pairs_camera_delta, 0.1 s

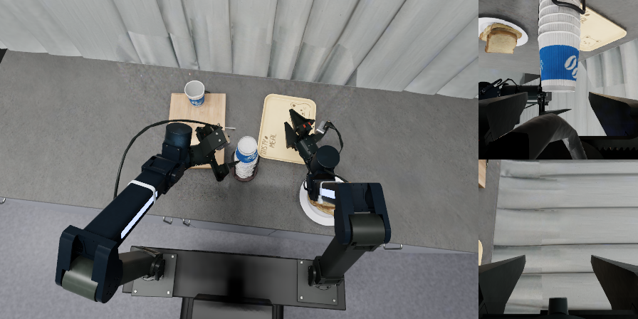R 157 -126 837, -44 -85 29, 1 -33 -94, 82. L -25 -28 787, 79 -15 59, -40 -86 31, 83. Camera 1002, 1 -33 -94

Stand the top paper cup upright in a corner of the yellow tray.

R: position x=+0 y=+0 z=+0 rotation rx=+0.2 ry=+0.0 rz=+0.0 grip=+1 | L: position x=+9 y=-2 z=+6 grip=-4
